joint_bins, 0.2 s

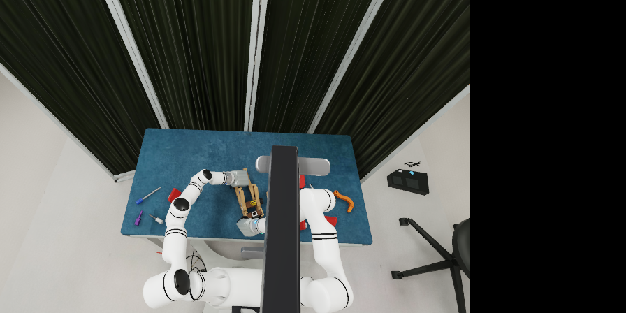R joints 101 -84 -1 -108 21 19 -145, 294 -51 49, 50 -55 -67, -22 66 -72, 40, tips -9 71 133, -8 133 140, -15 90 84, -33 89 79, -52 94 76. L joints -71 -108 -36 -23 23 -38 106, 479 58 21, -4 26 -96, 33 -91 -26, 16, tips -7 73 134, -5 113 140, 5 84 86, 23 85 82, 42 91 79. Camera -11 51 1268, 48 1 -88, 4 -100 1

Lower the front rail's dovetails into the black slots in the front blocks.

136 130 130 123 134 132 131 117 128 128 128 128 128 128 128 128 128 128 128 128 128 128 128 128 128 128 128 128 128 128 0 128 128 128 128 128 128 128 128 128 128 128 128 128 128 128
